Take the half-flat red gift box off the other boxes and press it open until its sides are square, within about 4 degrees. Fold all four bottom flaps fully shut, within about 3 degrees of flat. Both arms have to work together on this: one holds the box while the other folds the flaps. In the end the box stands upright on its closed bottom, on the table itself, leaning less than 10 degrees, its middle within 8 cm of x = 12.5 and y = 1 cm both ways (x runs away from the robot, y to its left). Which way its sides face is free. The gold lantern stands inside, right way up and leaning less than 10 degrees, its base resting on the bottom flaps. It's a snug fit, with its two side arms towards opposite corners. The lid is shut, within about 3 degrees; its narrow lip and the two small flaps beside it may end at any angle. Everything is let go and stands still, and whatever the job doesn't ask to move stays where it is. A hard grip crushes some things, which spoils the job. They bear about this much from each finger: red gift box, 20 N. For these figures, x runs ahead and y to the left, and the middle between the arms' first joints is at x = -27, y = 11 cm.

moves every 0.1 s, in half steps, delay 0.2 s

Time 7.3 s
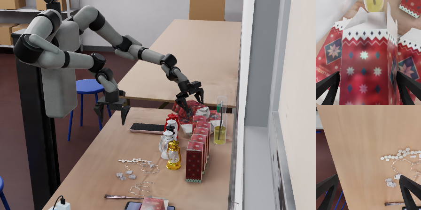C522 R454680642498600499597502474089e391592603 L544693710540581456416513447077e456631776

L493502496500502502493
L490502494500502502493
L491504496500502502493
L491506498500502502493
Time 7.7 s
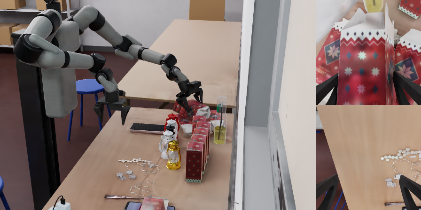C522 R454680642498600499597502474089e391592603 L544692710540580456416513448070e456631776

L492508502500500502493
L494506501502500501493
L497504503502500501493
L499502502500500500493
